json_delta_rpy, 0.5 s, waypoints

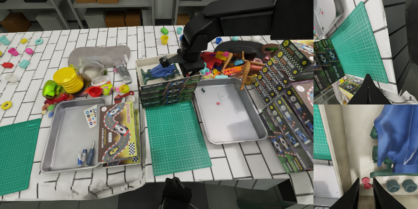R 589 -86 153, -1 0 -100, 98 22 0, 22. L 233 -27 84, 64 -18 -74, -71 21 -67, 0. Base. Camera 218 24 567, 50 1 -86, 0 -100 -1

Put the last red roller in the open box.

{"right": {"position": {"x": 4.4, "y": 1.4, "z": 43.5}, "rotation": {"roll": -0.2, "pitch": -0.7, "yaw": 0.4}}, "left": {"position": {"x": -0.2, "y": 0.1, "z": -0.1}}}
